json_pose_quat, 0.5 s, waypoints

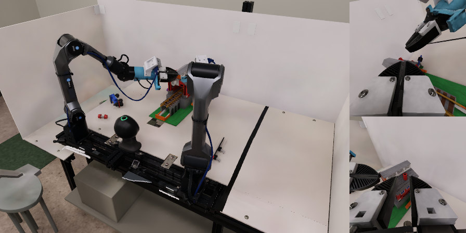R 433 -62 341, 71 66 -25, 68 -73 -1, 26. L 395 21 334, 69 -70 -17, -67 -55 -50, 0. Camera -543 -509 840, 71 40 -57, 49 -87 0
{"right": {"position": [0.433, -0.062, 0.341], "rotation": [0.227, -0.737, -0.287, -0.568], "gripper": 0.026}, "left": {"position": [0.395, 0.021, 0.334], "rotation": [0.082, 0.603, -0.469, 0.640], "gripper": 0.000}}

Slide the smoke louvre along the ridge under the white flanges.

{"left": {"position": [0.401, 0.023, 0.334], "rotation": [0.081, 0.605, -0.467, 0.640]}}
